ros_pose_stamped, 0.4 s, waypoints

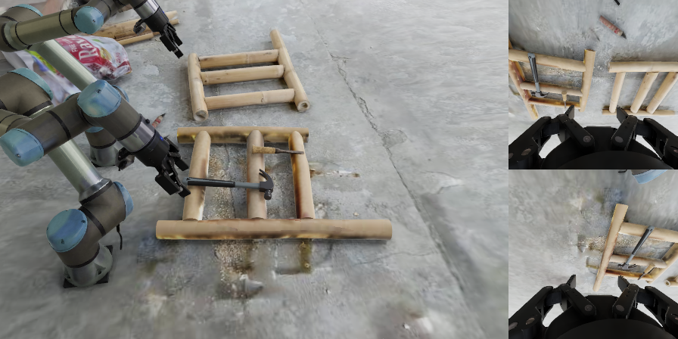R 372 -332 417, 48 -1 -88, 0 100 -1, 88. L 367 342 430, 49 0 -87, 0 100 0, 88. Camera 445 -1007 1119, 10 70 -71, 99 -15 0
right_pose: {position: {x: 0.3720, y: -0.3318, z: 0.4170}, orientation: {x: -0.003, y: 0.969, z: -0.005, w: 0.247}}
right_gripper: {position: 0.0876}
left_pose: {position: {x: 0.3673, y: 0.3418, z: 0.4298}, orientation: {x: 0.001, y: 0.967, z: 0.000, w: 0.256}}
left_gripper: {position: 0.0876}

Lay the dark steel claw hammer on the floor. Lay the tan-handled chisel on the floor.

right_pose: {position: {x: 0.4003, y: -0.3201, z: 0.3984}, orientation: {x: 0.015, y: 0.976, z: 0.025, w: 0.216}}
